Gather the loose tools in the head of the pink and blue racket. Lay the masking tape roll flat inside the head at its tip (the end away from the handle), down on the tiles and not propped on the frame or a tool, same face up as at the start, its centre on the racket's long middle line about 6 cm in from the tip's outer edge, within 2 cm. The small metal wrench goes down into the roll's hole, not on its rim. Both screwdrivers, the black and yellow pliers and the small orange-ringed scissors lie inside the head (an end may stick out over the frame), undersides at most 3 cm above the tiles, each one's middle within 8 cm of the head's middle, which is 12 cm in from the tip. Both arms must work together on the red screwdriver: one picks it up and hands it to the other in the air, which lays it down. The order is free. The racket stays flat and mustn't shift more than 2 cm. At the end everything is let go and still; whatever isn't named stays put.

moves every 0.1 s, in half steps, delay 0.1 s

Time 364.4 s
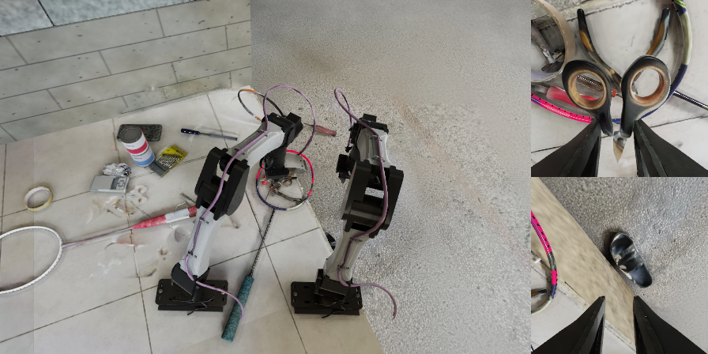C560 R574722375499600500597501475024 L516727380500600496516496401027

L530510505508488496490
L527512508508490496490
L523514506508492496490
L520512503507496498490
L518510504507498498490
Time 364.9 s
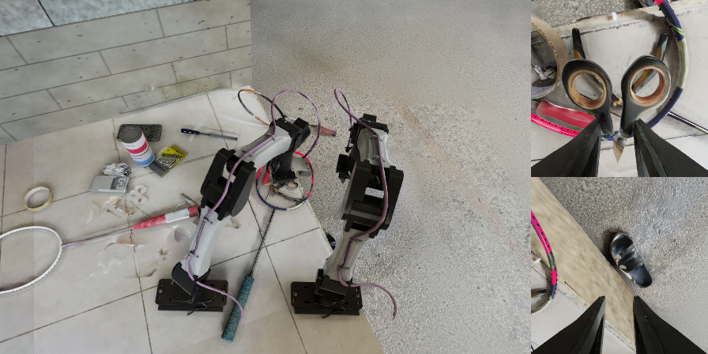C560 R574722375499600500597501475024 L520730379500600496521496402027

L514508507508498496490
L509510510508498496490
L508512507507498498490
L509510510508498496490
L511506510508498496490
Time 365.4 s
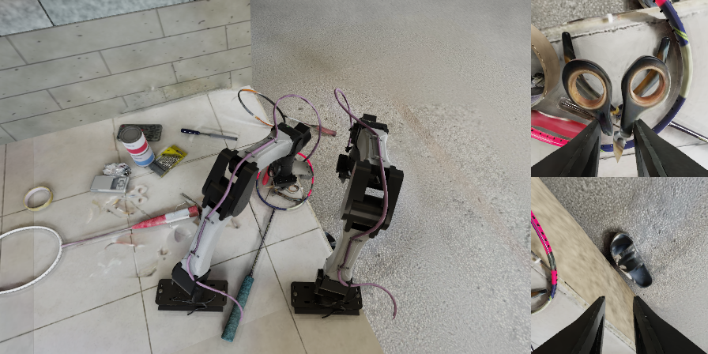C560 R574722375499600500597501475024 L521734379500600496521496402027

L509500510507498498490
L511494510507500498490
L510492508507500498490
L509490510508500496490
L509488510508500496490
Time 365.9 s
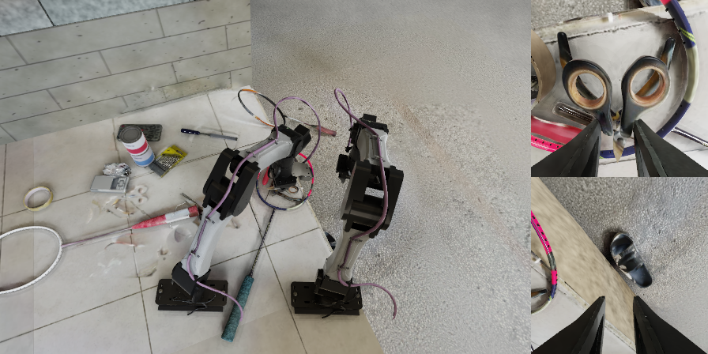C560 R574722375499600500597501475024 L521736379500600496522496402027

L507488509507500498490
L504488506507500498490
L502488505
L500488506
L499488504
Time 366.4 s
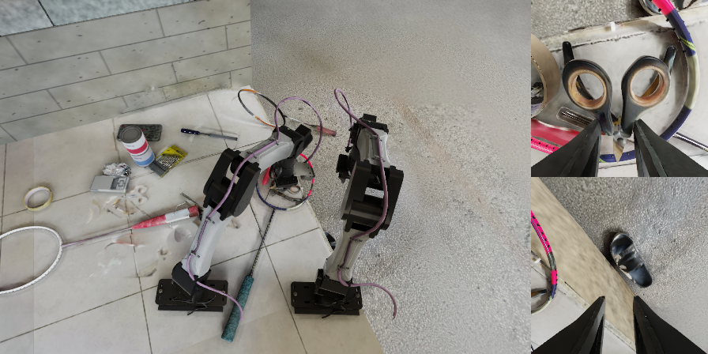C560 R574722375499600500597501475024 L523736379501600498521498402027

L497488501
L497488501
L499490502
L501494503
hold
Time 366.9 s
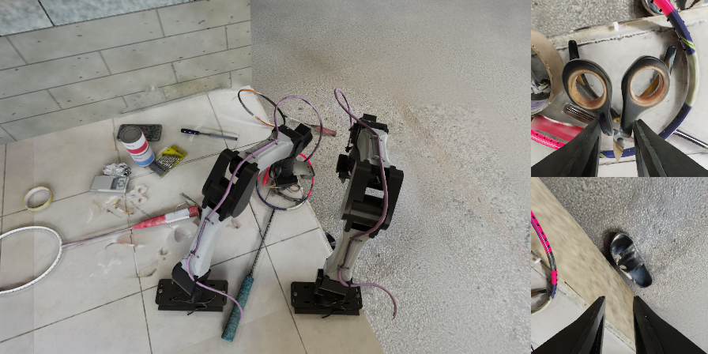C560 R574722375499600500597501475024 L522734380501600499522499402027

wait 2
L500518500
L498534499
L498544499
L498546499
L501534503
L499528502
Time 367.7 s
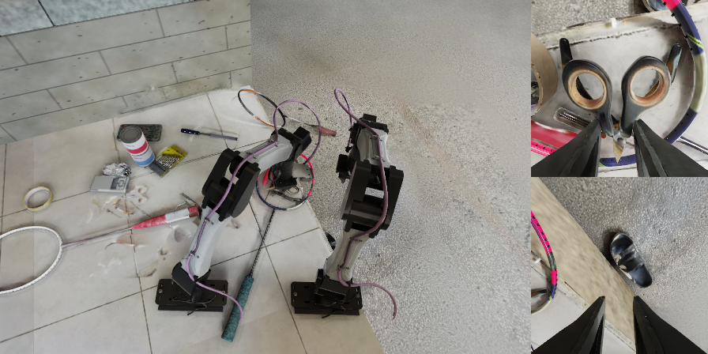C560 R574722375499600500597501475024 L522738379501600500522499402027

L498524499
L497524497
L495522496495500502490
L495522496495500502490
L495522496495500502514
L496522494495500502509
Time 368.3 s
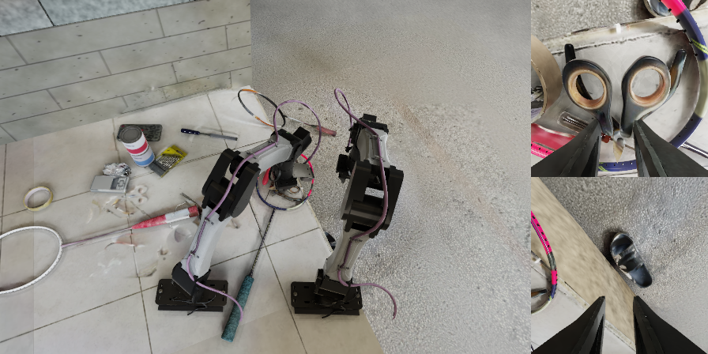C560 R574722375499600500597501475024 L523739380502600501522500402027

L498518495495500502508
L500510496
hold
hold
hold
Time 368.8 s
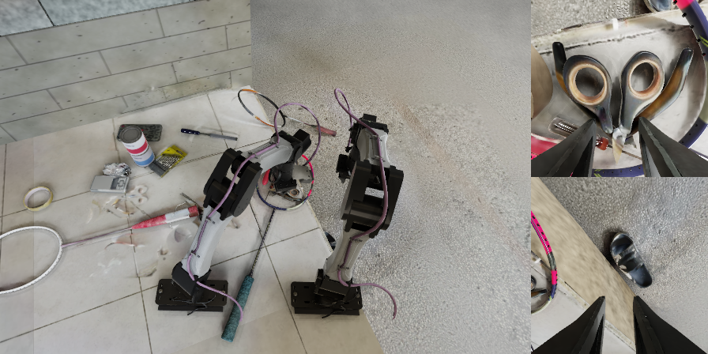C560 R574722375499600500597501475024 L522741380501600499522499402036

L500486500
L500472500
L497434497
L495400496
L480384491
L463378484
L445384476
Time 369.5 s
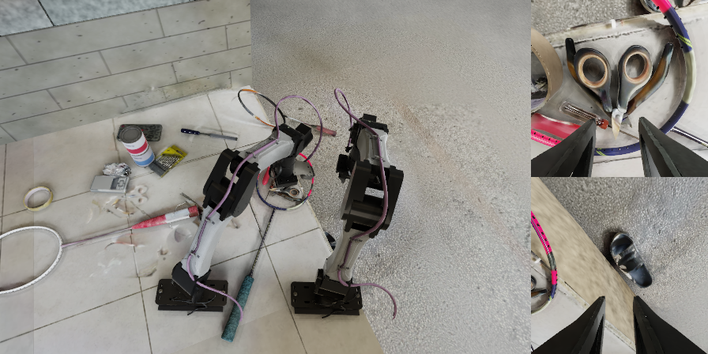C560 R574722375499600500597501475024 L522733379500600497522497402036

L436394477
L441418476
L448438474
L468458482
L481468489
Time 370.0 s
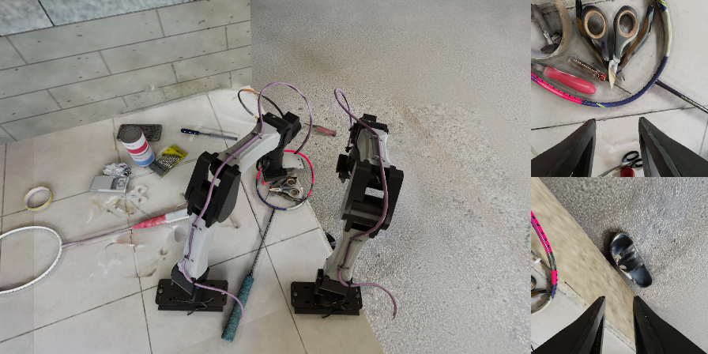C560 R574722375499600500597501475024 L512719375500600497523497403036

L489472494
L491474495
L491474497
L492474497
L494474498
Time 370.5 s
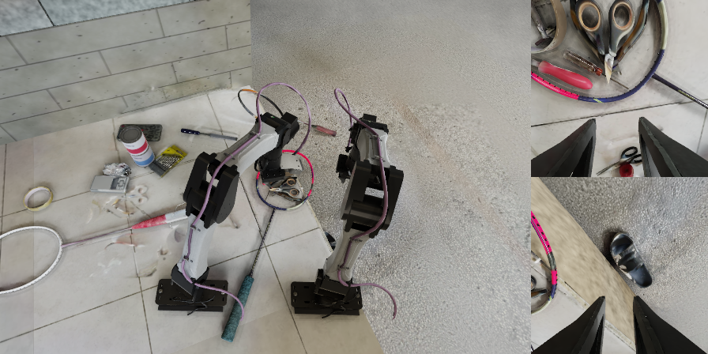C560 R574722375499600500597501475024 L511718374500600497522497402036

L496482499
L498492499
hold
L500504500
L500504500
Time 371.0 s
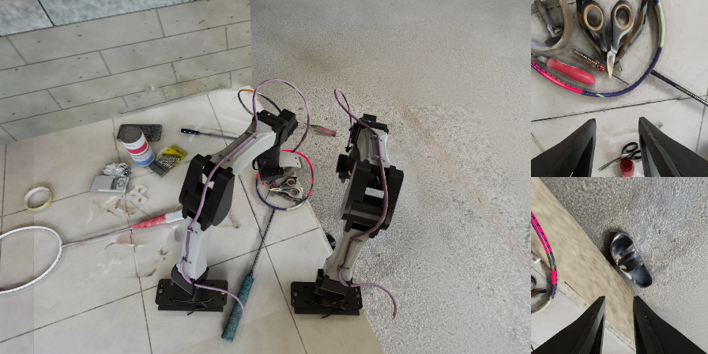C560 R574722375499600500597501475024 L510715374501600499521499402036

L500504500
L500504500
L500504500
hold
hold
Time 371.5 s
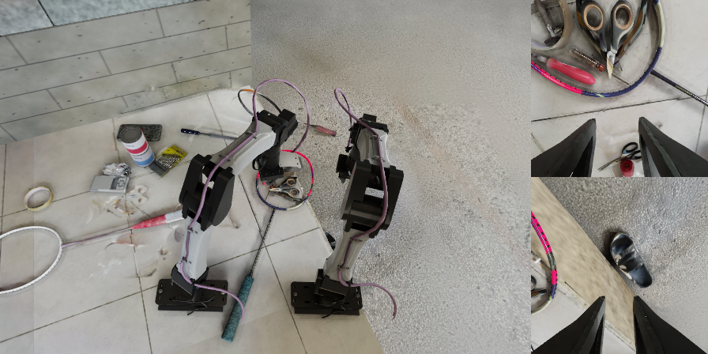C560 R574722375499600500597501475024 L510715374501600499521499402036

hold
hold
hold
hold
hold
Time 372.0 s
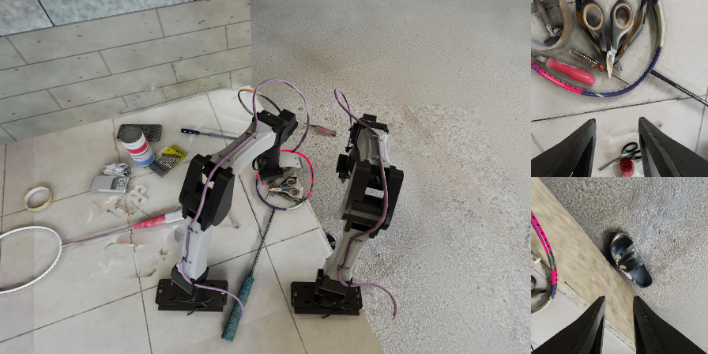C560 R574722375499600500597501475024 L510715374501600499521499402036

done
